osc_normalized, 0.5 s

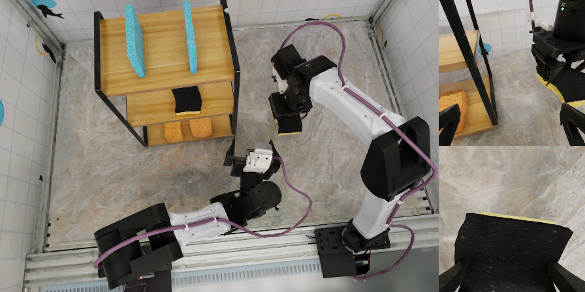R 375 -157 96, 10 3 -99, 14 -99 -2, 55. L 267 -44 156, 97 -17 -17, -18 -98 -9, 95. Camera 28 58 873, 32 -2 -95, -9 -100 -1

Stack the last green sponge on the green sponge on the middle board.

[-0.034, 0.137, -0.003, -0.003, -0.010, -0.173, -0.09, -0.022, -0.197, -0.197, -0.003, -0.051, -0.039, -0.99]
